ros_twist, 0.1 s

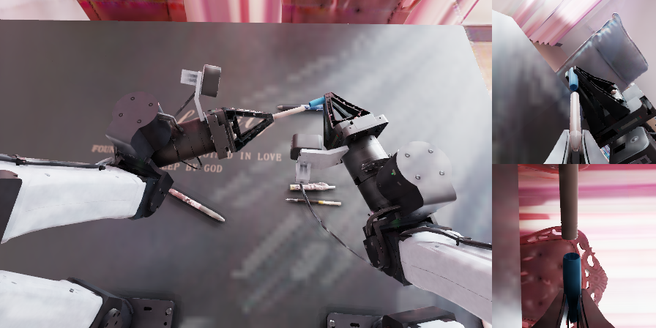R 349 -117 178, 92 40 -1, 1 1 100, 9. L 312 -9 179, 37 -93 -1, -61 -25 75, 9. Camera 59 -11 557, 41 6 -91, 7 -100 -3

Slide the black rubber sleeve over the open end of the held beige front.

right_twist: {linear: {x: -0.022, y: 0.024, z: 0.003}, angular: {x: 0.00, y: 0.00, z: 0.00}}
right_gripper: {position: 0.006}
left_twist: {linear: {x: 0.000, y: 0.000, z: 0.000}, angular: {x: 0.00, y: 0.00, z: 0.00}}
left_gripper: {position: 0.000}
